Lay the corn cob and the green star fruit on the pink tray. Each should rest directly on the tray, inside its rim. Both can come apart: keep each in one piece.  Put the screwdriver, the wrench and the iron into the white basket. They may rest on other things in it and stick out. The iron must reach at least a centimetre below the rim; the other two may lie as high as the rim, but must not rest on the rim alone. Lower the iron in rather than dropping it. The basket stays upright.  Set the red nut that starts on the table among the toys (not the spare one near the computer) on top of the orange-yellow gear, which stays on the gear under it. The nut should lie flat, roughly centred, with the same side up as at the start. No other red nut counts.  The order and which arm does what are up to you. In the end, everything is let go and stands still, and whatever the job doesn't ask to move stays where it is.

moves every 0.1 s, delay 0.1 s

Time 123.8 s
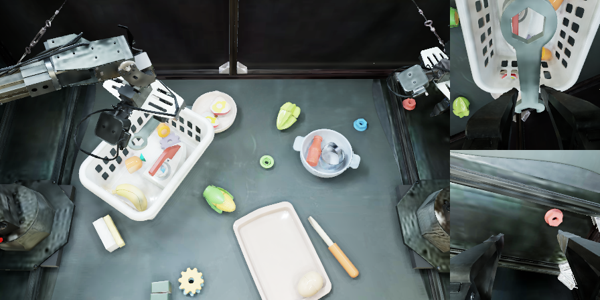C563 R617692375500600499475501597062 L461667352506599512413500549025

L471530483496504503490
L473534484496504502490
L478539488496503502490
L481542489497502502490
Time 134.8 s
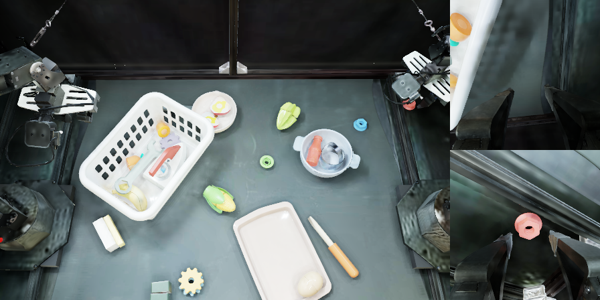C563 R621711389500600499451501587042 L416681360501600507400501508035

R499507495
R499505494
R499503495
R500503495
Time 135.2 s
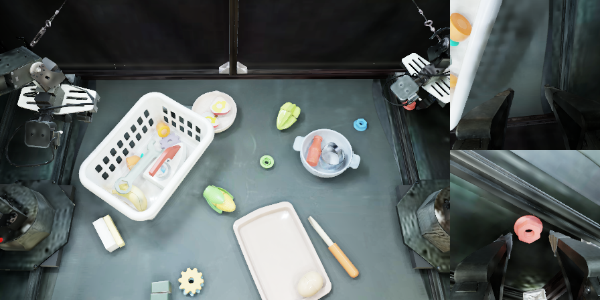C563 R621713389500600499451501587042 L416681360501600507400501508035

R499502496
R499501497
hold
hold
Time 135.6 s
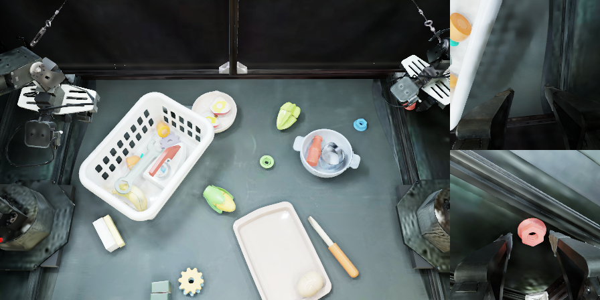C563 R621713388500600498451502587042 L416681360501600507400501508035

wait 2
R499498501
R499496502
R499496502
R499496503
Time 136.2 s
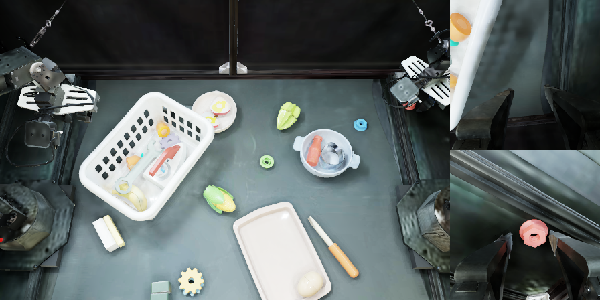C563 R621713387500600497451503587042 L416681360501600507400501508035

R499496504
R499496504
R499496504
R499496505
R499497504
R499498502
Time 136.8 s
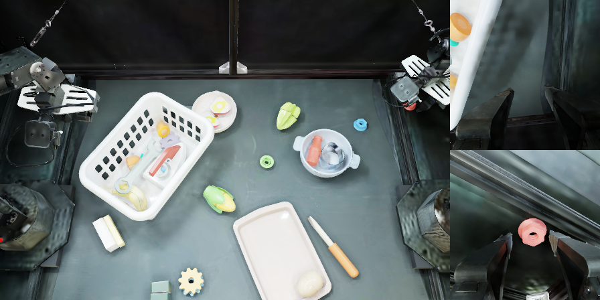C563 R621713388500600498451502587042 L416681360501600507400501508035

hold
hold
hold
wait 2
R499500500500500500468
